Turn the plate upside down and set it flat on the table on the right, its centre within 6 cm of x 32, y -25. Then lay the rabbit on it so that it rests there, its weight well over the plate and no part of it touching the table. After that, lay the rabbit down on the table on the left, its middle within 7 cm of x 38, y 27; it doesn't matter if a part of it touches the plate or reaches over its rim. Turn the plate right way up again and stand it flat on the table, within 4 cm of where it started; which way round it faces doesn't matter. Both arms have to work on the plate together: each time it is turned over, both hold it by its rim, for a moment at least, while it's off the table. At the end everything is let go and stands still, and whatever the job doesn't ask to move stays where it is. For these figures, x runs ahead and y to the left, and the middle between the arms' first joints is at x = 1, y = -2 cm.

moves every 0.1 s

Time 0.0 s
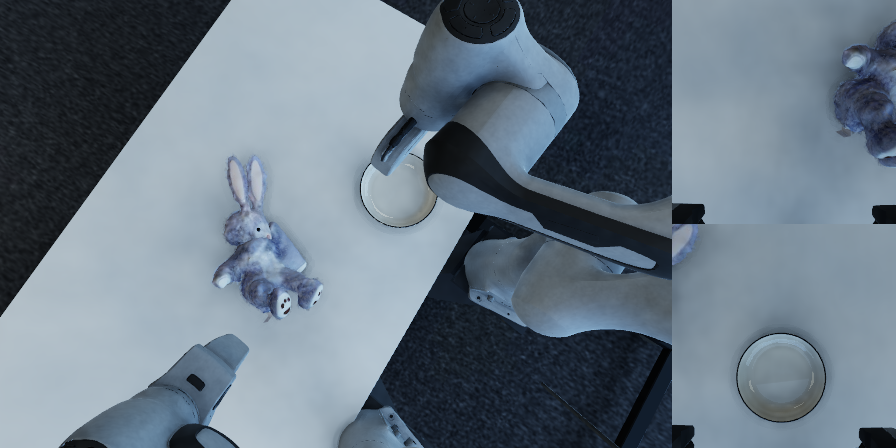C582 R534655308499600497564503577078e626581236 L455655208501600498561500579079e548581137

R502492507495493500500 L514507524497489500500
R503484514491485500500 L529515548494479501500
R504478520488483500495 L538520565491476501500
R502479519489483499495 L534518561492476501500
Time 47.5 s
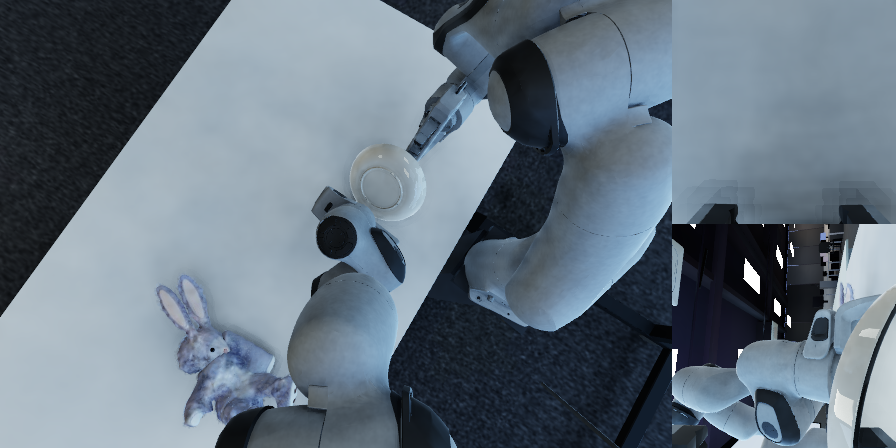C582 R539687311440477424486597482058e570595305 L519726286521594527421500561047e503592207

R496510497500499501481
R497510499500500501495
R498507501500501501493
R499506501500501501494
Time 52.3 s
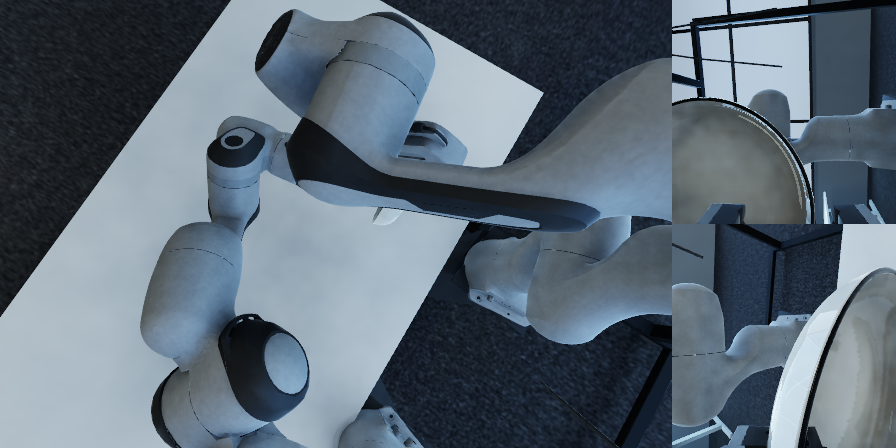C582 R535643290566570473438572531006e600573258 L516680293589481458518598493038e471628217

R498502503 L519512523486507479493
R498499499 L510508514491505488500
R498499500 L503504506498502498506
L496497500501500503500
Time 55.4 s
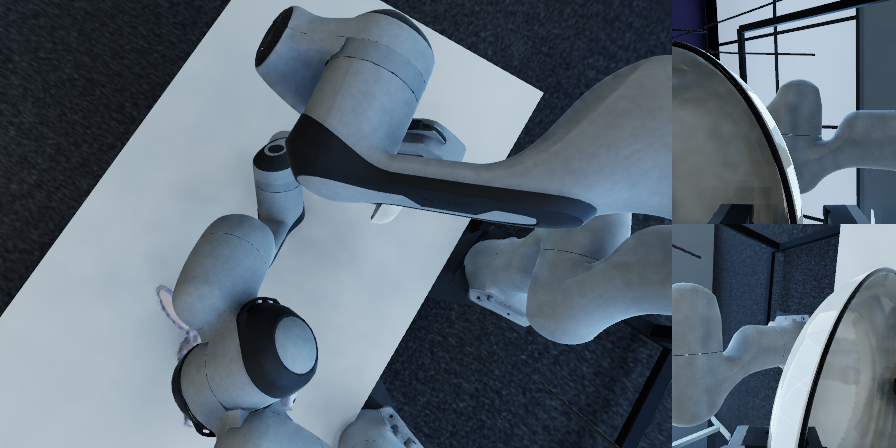C582 R534643290566570473437571531006e600573258 L532680291582461458535592482032e473633221

L499500500499500499468
L500500500499500499468
L500500500499500499483
L500498500500500500494
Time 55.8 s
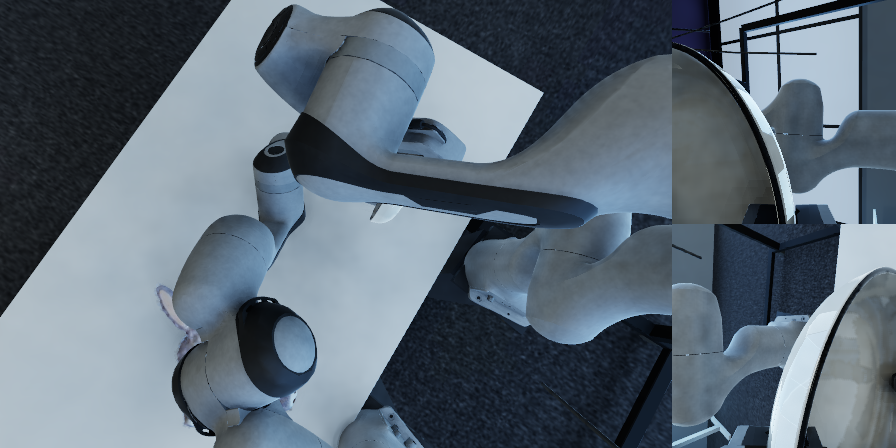C582 R534642290566570473437571531006e600573258 L532680291582460459536592482007e473633221

L500498500500500500494
L500498500500500500494
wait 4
R500501500500500500532
R500501500500500500532
R500501500500500500528
R500499500500500500506 L500505500
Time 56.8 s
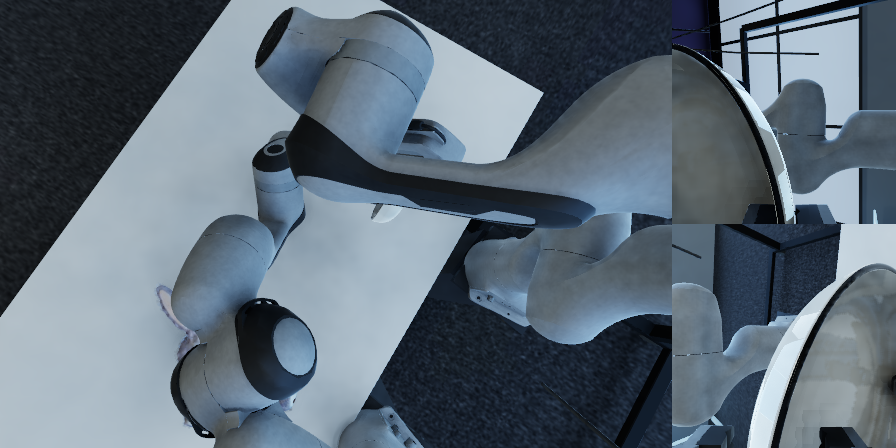C582 R534643290566570473437571531039e600573258 L532679291582460459536592482007e473633220

L500505500
L500502500
hold
hold
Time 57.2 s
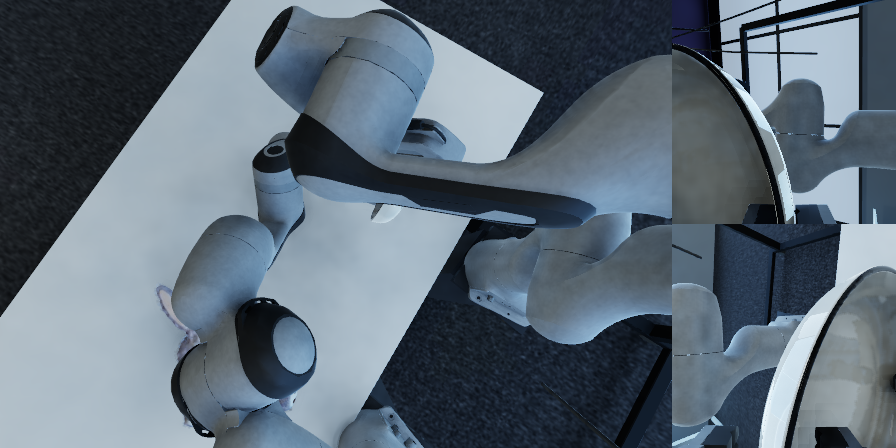C582 R534643290566570473437571531036e599573258 L532680291582460459536592482007e473633221

hold
R492491503
R483483507
R480479512500500501500
R484483515501501501500
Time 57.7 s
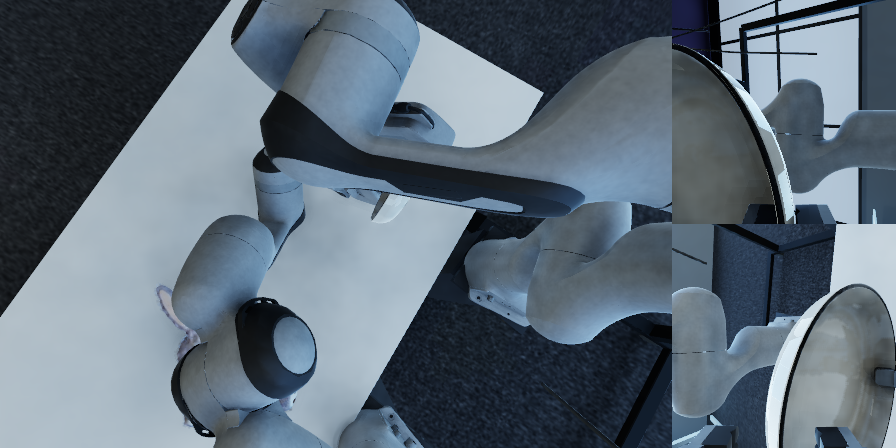C582 R528636293565571473436570532036e596573259 L532680291582460459536592482007e473633221

R501493528503503505510 L498510505505500510494
R514500540505504509510 L496520509511501519494
R523507548506505512514 L495523513514501524494
R524508546506506512509 L497521511512501522494
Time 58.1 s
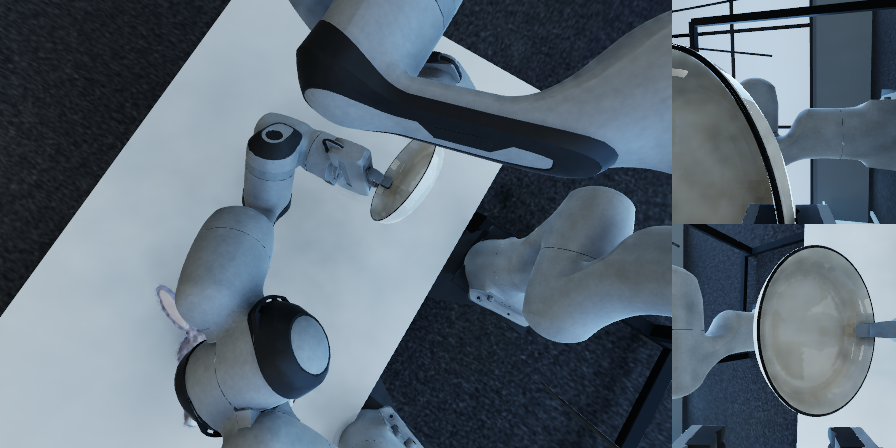C582 R534636310553581474430559541051e600573259 L530687295588489454510599495007e477628222

R522508545506505512514 L497526511512500522494
R522509547506505512508 L495525510512501522494
R523509547507505512514 L495522511513501522494
R523508547507506511509 L496522511513501522494
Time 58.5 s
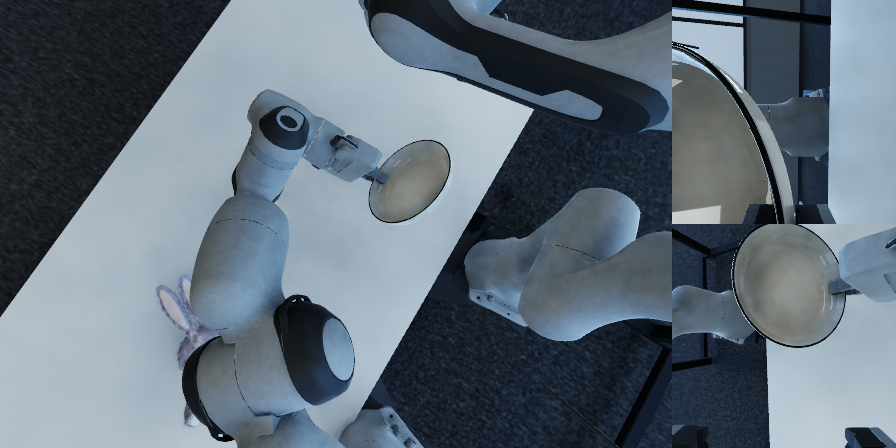C582 R543639330535591478426542552067e607574259 L528697300585527454477596514007e484621223

R522508547507506511514 L496524510512501522494
R521508547506505512508 L495525510512501522494
R512506527504502507506 L495524511512500522494
R503503506 L495523510513500522494
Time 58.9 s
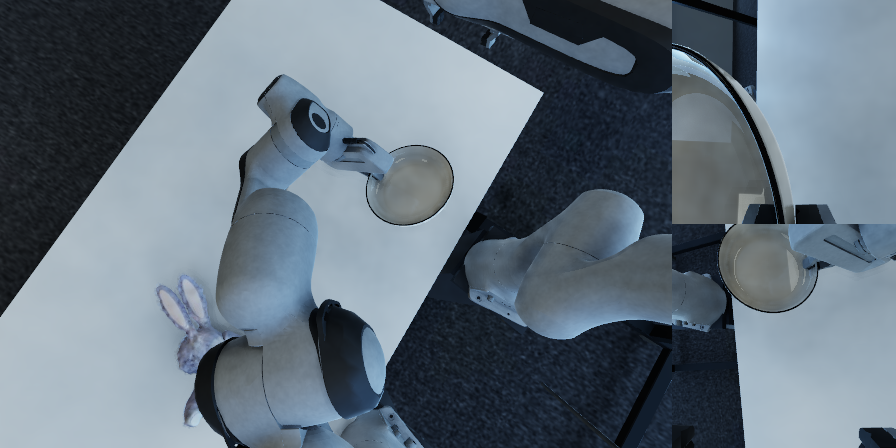C582 R550641345522596482424528559078e609574259 L526708305570560461448580530007e491614223

R495500495 L494523510513500522494
R499500499 L494524510512501522494
R503500501 L494523510511500521494
L495522510511500520494
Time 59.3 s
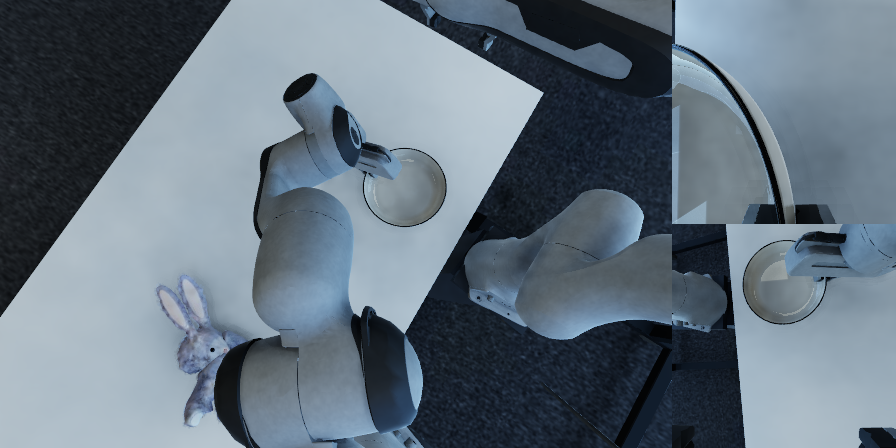C582 R550641345522596483424528559078e609574259 L523717309547584473427554542007e499609222

L496518506508500513494
L498516502504500507494
L497514501
L497513501
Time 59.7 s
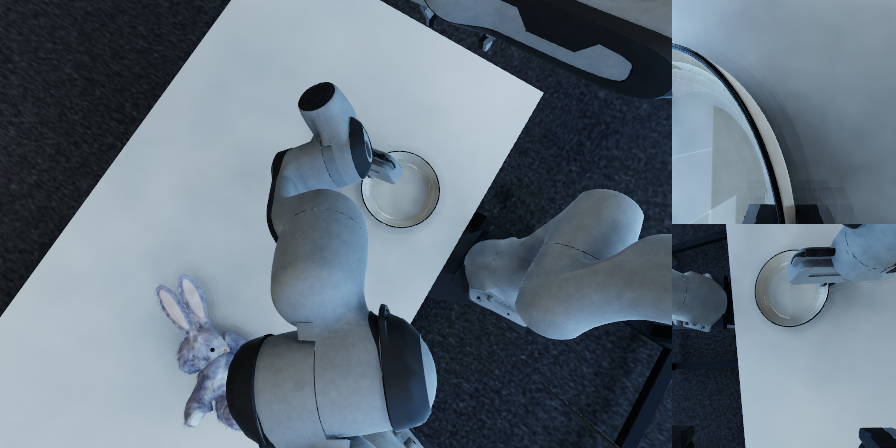C582 R550641344523596483424528559078e609574259 L522724310538590478422544545007e502609223

L500507500
L500502502
L499499502
hold
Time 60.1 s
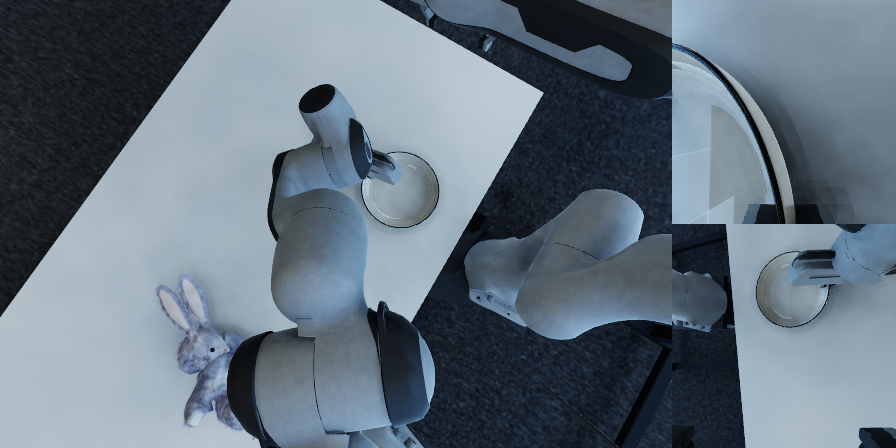C582 R550641344523596483424528559078e609574259 L523725310538590478422544545007e502610224

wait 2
L500500500500500500519
L500500500500500500519
L500500500500500500518
hold
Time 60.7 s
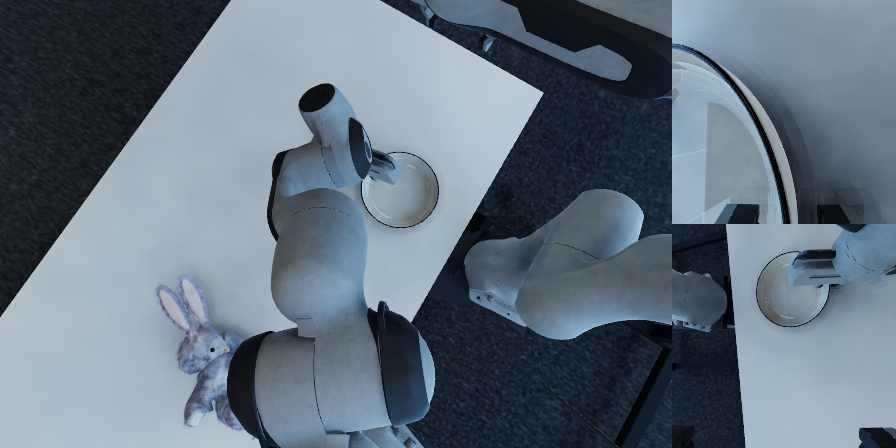C582 R550641344523596483424528559078e609574259 L522725311538590478422544545026e502610224

hold
hold
hold
hold
L495488503
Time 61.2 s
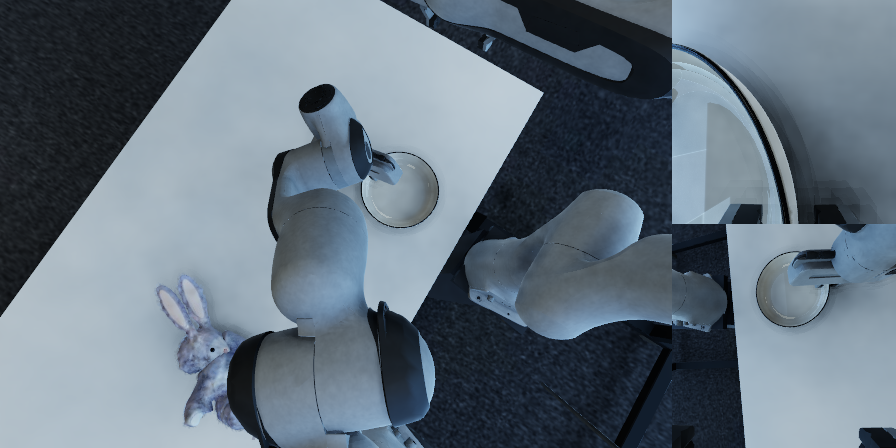C582 R550641344523596483424528559078e609574259 L522725311538590478422544545024e502609223

L489475506
L484461503499500500511
L482459498499500500511
L481458489500500500529
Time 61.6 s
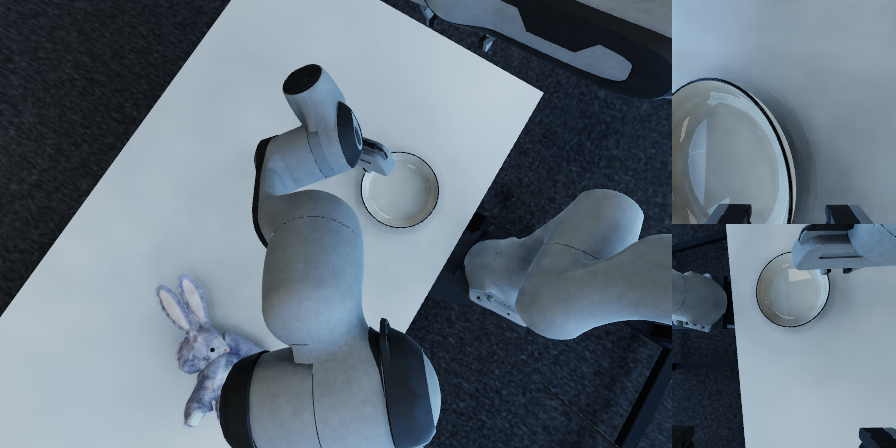C582 R550641344523596483424528559078e609574259 L516710311538590478422543545039e502603218

L480455482500500499522
L479451478500500499535
L479450479500500499520
L489473488500500500513
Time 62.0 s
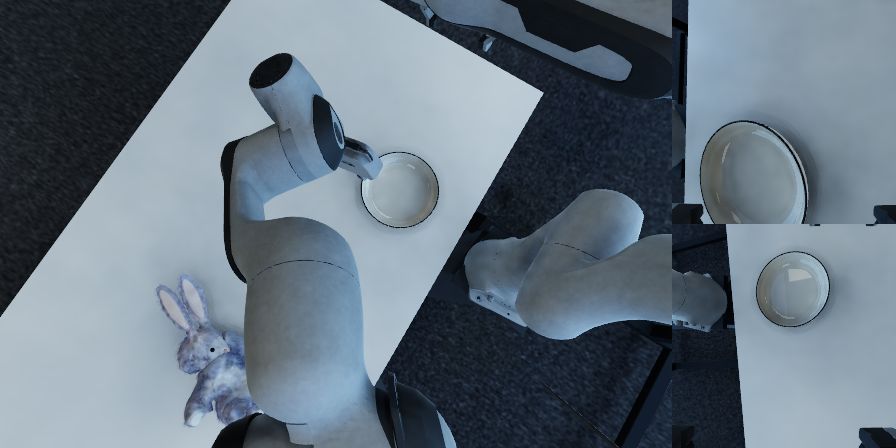C582 R550641344523596483424528559078e609574259 L507690304538590479422543545080e502593208

L498493495
L503507501
L501504502
L498498501
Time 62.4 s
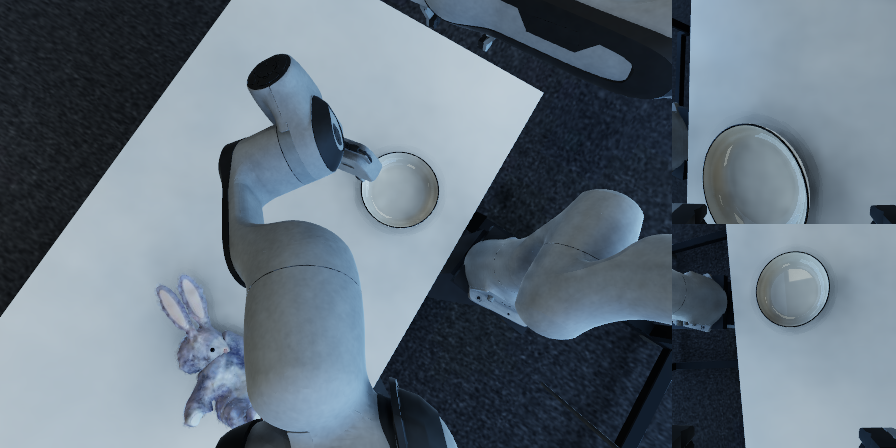C582 R550641344523596483424528559078e609574259 L507690304538590479422544545077e503592207

hold
hold
hold
hold
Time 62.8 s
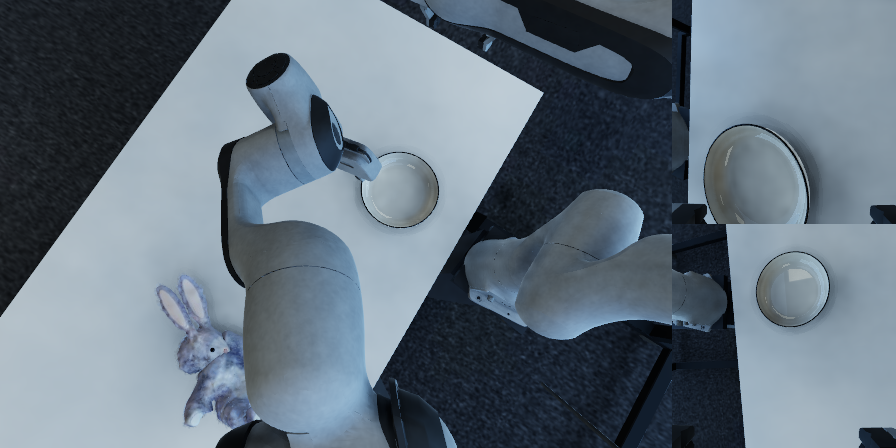C582 R550641344523596483424528559078e609574259 L507690303538590478422544545077e503592207

hold
hold
hold
hold
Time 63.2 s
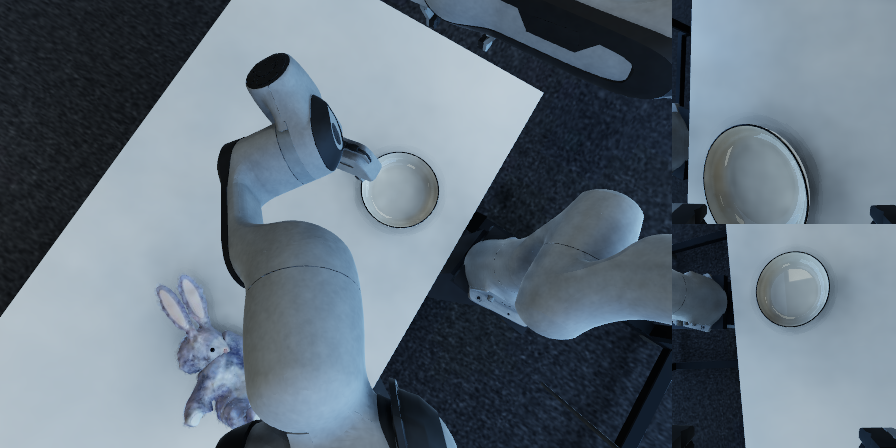C582 R550641344523596483424528559078e609574259 L507690303538590478422544545077e503592207

hold
hold
hold
hold
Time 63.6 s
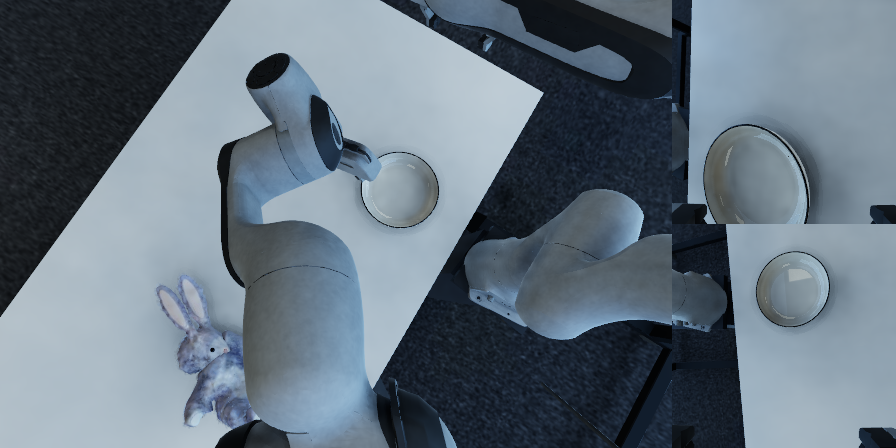C582 R550641344523596483424528559078e609574259 L507690303538590478422544545077e502592207

hold
hold
hold
hold
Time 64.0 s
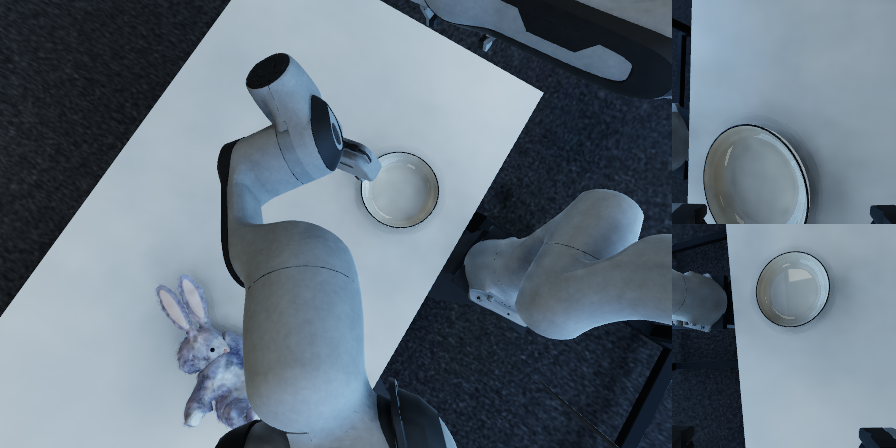C582 R550641344523596483424528559078e609574259 L507690303538590478422544545077e502592207

done
